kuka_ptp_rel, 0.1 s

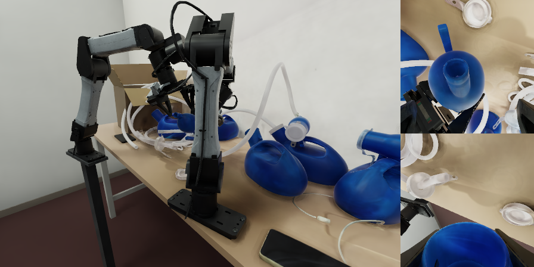R joints 21 95 74 -75 -35 26, 220 -125 140, -28 51 -81, -20 -86 -47, 53. L joints -72 114 120 -76 -6 103, 157 -106 223, 20 -29 -94, -9 95 -31, 97. Camera -312 -514 333, 78 54 -30, 57 -82 0

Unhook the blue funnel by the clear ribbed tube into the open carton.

R: PTP_REL {A1 -0.01, A2 -0.01, A3 0.02, A4 -0.05, A5 0.00, A6 -0.02}
R: GRIP(12.4)
L: GRIP(97.8)
